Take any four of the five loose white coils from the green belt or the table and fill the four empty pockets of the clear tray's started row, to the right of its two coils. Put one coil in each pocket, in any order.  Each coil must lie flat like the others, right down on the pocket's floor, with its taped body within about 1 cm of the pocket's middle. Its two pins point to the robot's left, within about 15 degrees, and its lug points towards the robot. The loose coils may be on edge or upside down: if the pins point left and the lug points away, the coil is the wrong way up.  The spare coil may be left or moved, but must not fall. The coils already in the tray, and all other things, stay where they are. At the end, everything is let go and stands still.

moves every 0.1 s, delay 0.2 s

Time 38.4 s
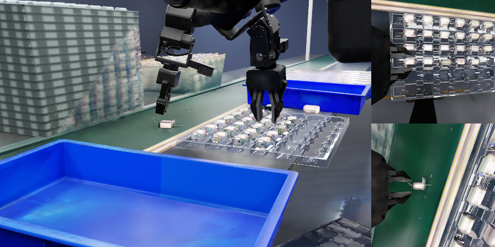C512 R479556552477597503485500401034e558469571 L547549489510598520589500454030e492469426

R510520500
R508519500
R505516499
R502510499
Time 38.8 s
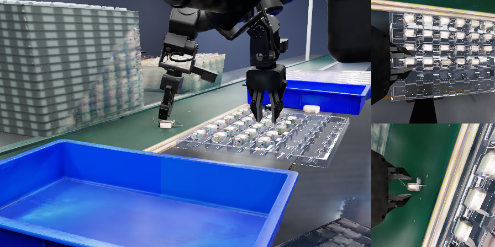C512 R482562552477597503486500401043e559471571 L547549489510598520589500454030e492469426

R502507499
R501504500
R502503499
R502502499
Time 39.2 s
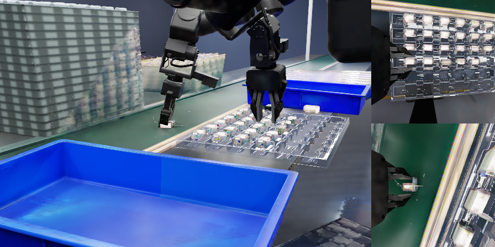C512 R482564552477597503486500401043e559472571 L547549489510598520589500454030e492469426

R502502499
R501502500
R501502500
hold
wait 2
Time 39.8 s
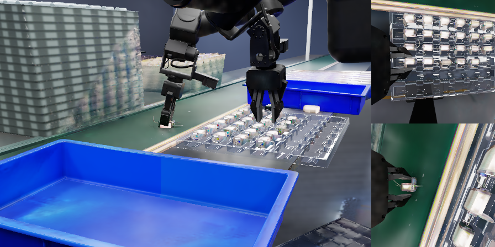C512 R483565552477597503486500401043e559472570 L547549489510598520589500454030e492469426

hold
R501500500500499499460
R501500500500499499460
R499499500501500500469
R499499500501500500477
R500499499500500500477
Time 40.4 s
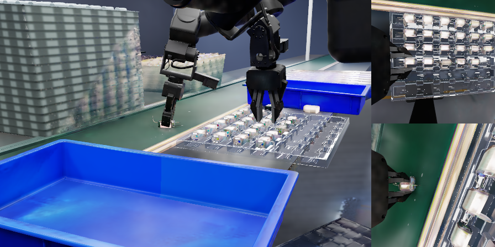C512 R483565552478598503486500401024e559472570 L547549489510598520589500454030e492469426

R500499499500500500477
hold
hold
hold
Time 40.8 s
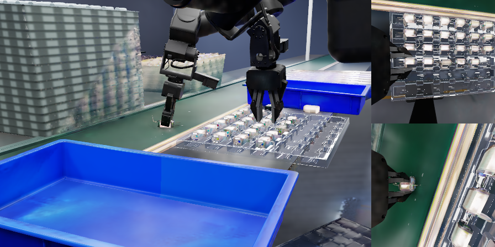C512 R483565552478598503487500401024e559472571 L547549489510598520589500454030e492469426

R500493500
R500487500
R506479502500504500490
R513475503500507500490
R532477506499517501490
R549480507499525501490
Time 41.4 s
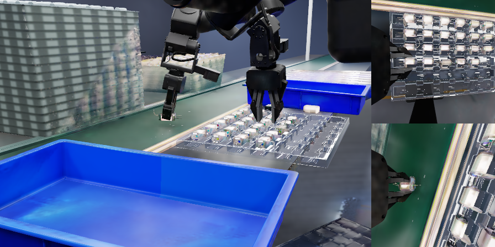C512 R485557553479598505481501402024e566473576 L547549489510598520589500454030e492469426

R567492508499531499490
R574500506498534500490
R579504505498535500490
R579504506499535499490
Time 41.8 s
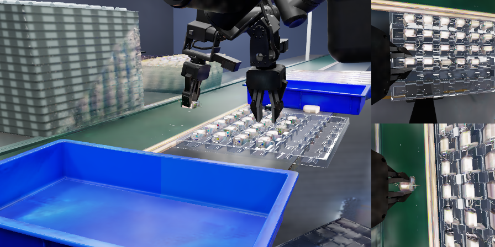C512 R508551557481597514440500420024e589478586 L547549489510598520589500454030e492469426

R577503505498535499490
R577503506498536499490
R578503507499536499490
R579503506499536499490
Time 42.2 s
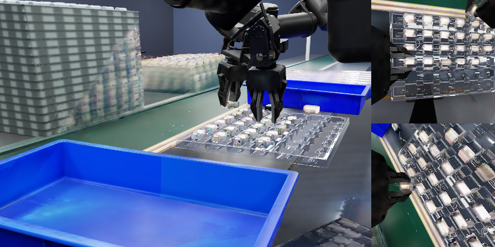C512 R542551562492597522405499469024e618479590 L547549489510598520589500454030e492469426

R578503505499535498490
R578503506499536498490
R569507505499532499490
R561512504499527499490
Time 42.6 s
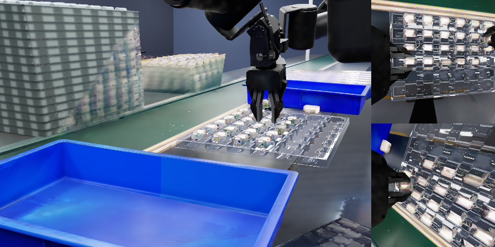C512 R571552566504597522402499522024e635475590 L547549489510598520589500454030e492469426

R542512502499518499490
R527510501499511498490
R511505500500504499490
R504502500e506501496
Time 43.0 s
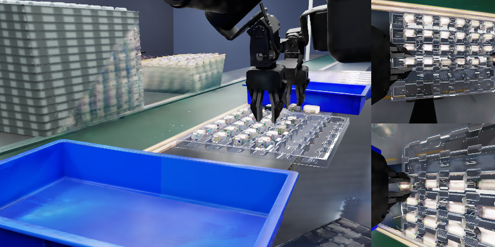C512 R586556567509598520410500544024e642472588 L547549489510598520589500454030e492469426

Re505501497
R502501499
hold
hold
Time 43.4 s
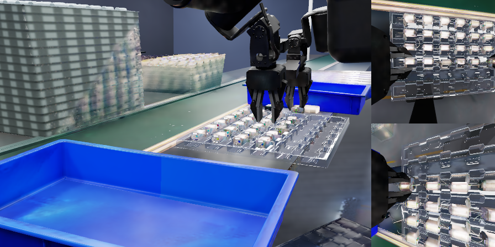C512 R586556568510597520410500544024e643472588 L547549489510598520589500454030e492469426

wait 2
R500502500
R500504501
R500505501
R500504500
R500505500
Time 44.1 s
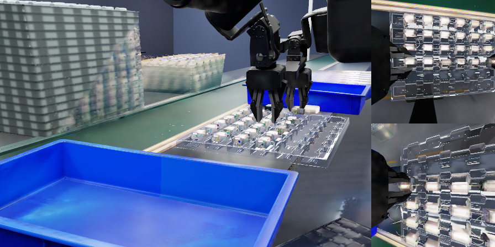C512 R587558568510597520410500544024e644472587 L547549489510598520589500454030e492469426

R500505500
R501505500
R500504500e505503495
R500504500e506504494
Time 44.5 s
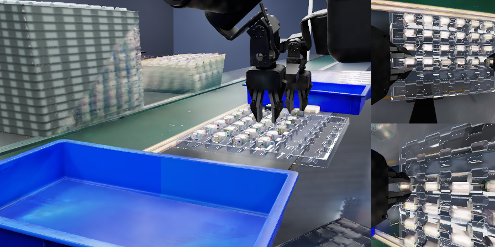C512 R587559568510597520410500544024e644473586 L547549489510598520589500454030e492469426

R501505500
R500505500
R499504500
R499503500
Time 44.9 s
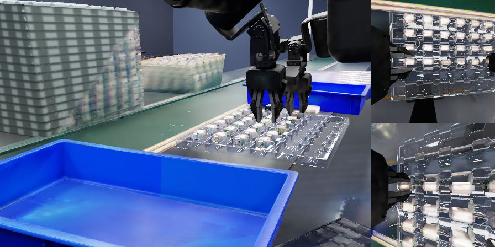C512 R587561568510597520410500544024e645475585 L547549489510598520589500454030e492469426

R500503500
R500503500
R500503500
R500504500
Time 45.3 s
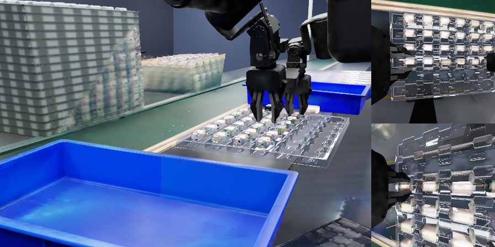C512 R587562568510597520410500544024e645475585 L547549489510598520589500454030e492469426

R500500500
hold
R500499500
hold
R501499500500500500514
R501499500500500500506
R501492500500500500505
R501484500
R500474499
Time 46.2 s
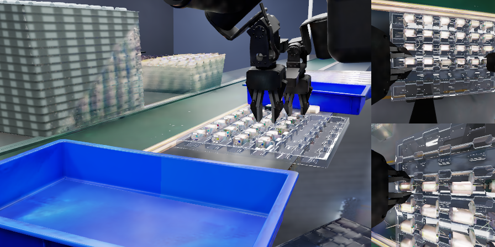C512 R587561568510597520410500545031e645474585 L547549489510598520589500454030e492469426

R500466499
R498467500
R498471501
R498480501
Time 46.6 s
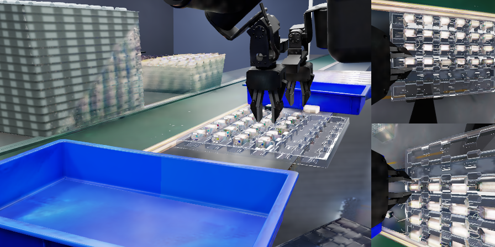C512 R587549567510597520410501545031e645469588 L547549489510598520589500454030e492469426

R498486501e503495501
R499493501e503499499
hold
hold
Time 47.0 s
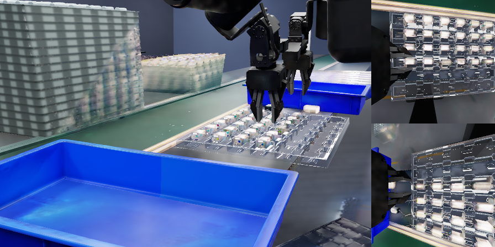C512 R587543568510597520410500544031e645466590 L547549489510598520589500454030e492469426

hold
hold
hold
hold
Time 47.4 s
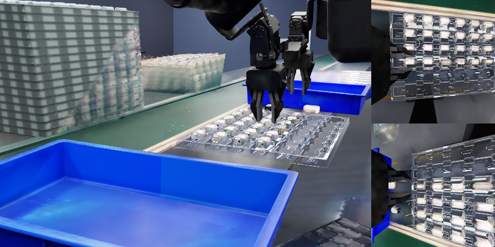C512 R587543568510597520410500544031e645466590 L547549489510598520589500454030e492469426

hold
hold
hold
hold
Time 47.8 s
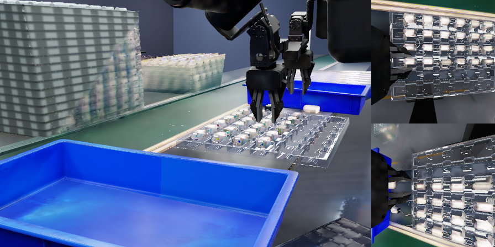C512 R587543568510597520410500544031e645466590 L547549489510598520589500454030e492469426

hold
hold
hold
hold
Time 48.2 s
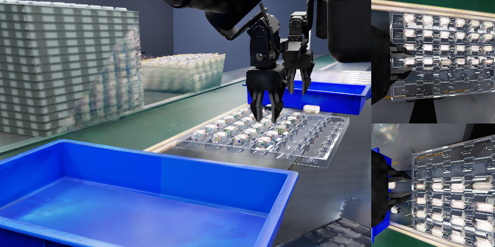C512 R587543568510597520410500544031e645466590 L547549489510598520589500454030e492469426

done
